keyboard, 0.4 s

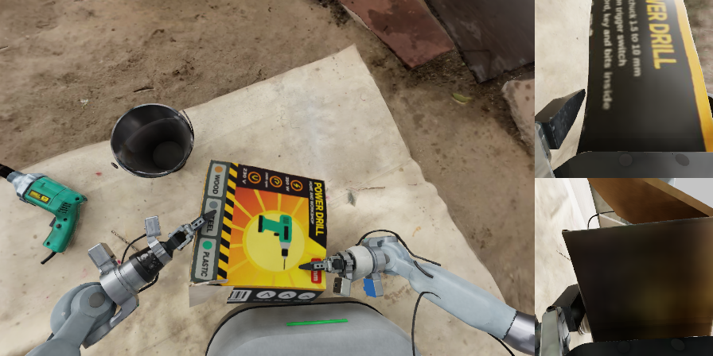R 142 605 -114, -99 -15 -2, 15 -98 14, 84. L -61 584 15, 75 25 61, 21 -97 14, 101. Camera 852, 12 98 18, 99 -12 0

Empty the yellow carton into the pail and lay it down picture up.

R> x41 L> d9 f4 w8
